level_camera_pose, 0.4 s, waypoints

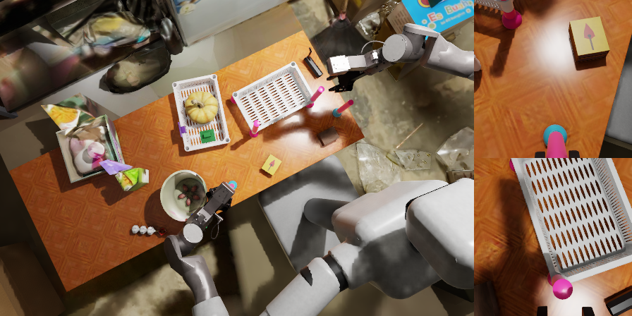R 306 1022 336, -45 89 -8, -16 0 99, 29. L -37 1113 -11, 43 76 48, 75 0 -66, 20. Camera 1258, 0 100 9, 100 0 0
R576756334455589492484500599029 L491778247543576548575500434020

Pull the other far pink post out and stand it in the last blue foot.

R576755334456589492484500599030 L495777252533587537574501433000
